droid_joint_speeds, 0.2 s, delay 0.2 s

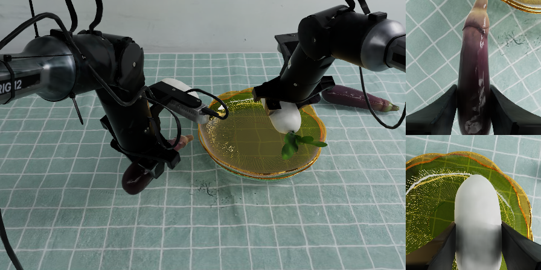R joints 23 127 -107 -6 51 13, 503 -104 89, 38 8 -92, 21 -98 0, 47. L joints -21 108 -79 -4 56 17, 360 139 85, 10 -7 -99, -60 -80 0, 35. Camera 1 46 521, 70 0 -71, 0 -100 -1

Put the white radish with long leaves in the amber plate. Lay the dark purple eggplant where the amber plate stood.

[0.01, 0.02, 0.13, -0.02, -0.16, 0.03, 0.98, 0.10, 0.18, -0.18, 0.08, -0.04, -0.55, 1.00]
